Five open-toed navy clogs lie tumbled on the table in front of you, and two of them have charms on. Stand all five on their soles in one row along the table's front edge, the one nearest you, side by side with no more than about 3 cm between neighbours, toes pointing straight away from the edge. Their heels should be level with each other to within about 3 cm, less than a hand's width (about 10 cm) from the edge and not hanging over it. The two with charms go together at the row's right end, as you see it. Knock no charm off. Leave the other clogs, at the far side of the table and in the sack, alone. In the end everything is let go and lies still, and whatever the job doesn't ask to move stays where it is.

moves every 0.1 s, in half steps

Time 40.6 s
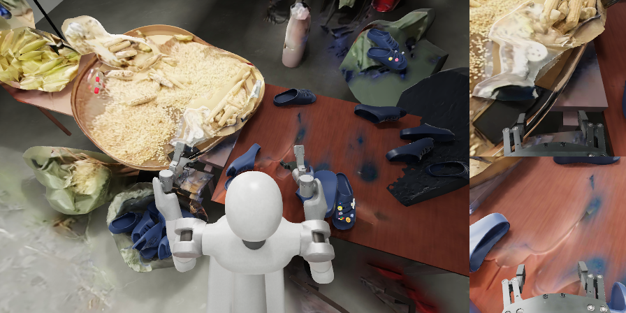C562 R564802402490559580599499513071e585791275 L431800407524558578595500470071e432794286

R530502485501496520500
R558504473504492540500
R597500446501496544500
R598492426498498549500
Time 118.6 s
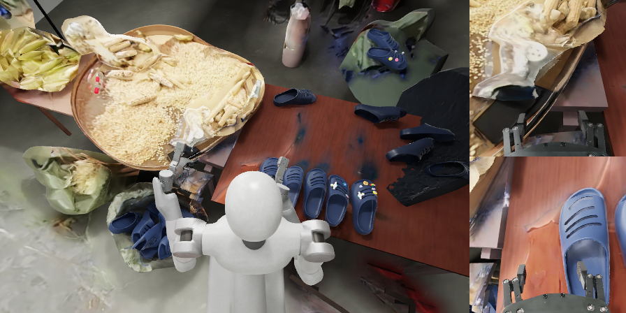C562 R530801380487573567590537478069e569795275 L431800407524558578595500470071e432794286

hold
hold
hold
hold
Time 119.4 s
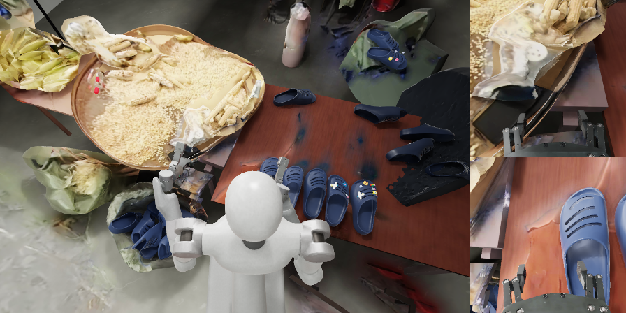C562 R530800379487573567590537478069e569795275 L431800407524558578595500470071e432794286

hold
hold
hold
hold
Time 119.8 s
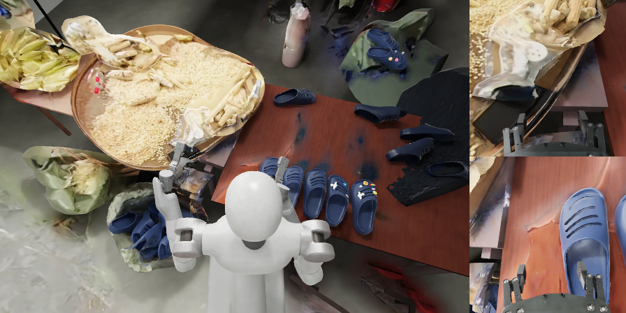C562 R530800379487573567590537478069e569795275 L431800407524558578595500470071e432794286

done
